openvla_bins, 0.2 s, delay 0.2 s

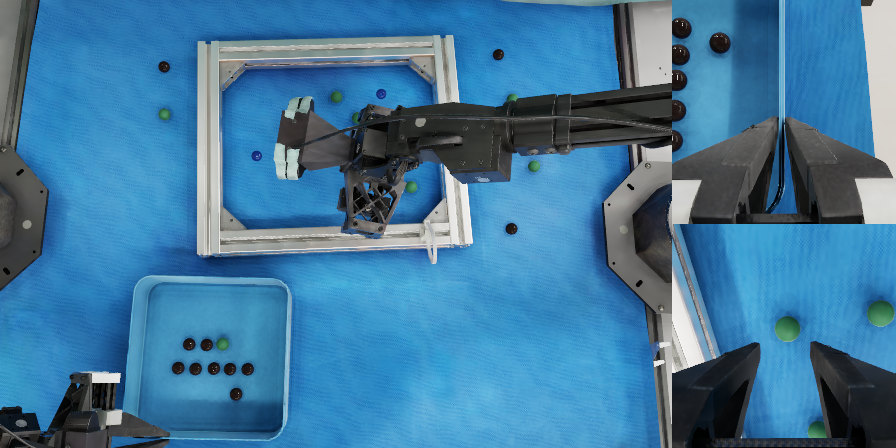R 24 -48 772, -22 18 96, 15 -97 21, 28. L -207 248 686, 71 16 69, -2 98 -21, 3. Camera 791, 3 -21 -98

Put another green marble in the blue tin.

127 129 133 128 128 128 113 128 128 128 128 128 128 0
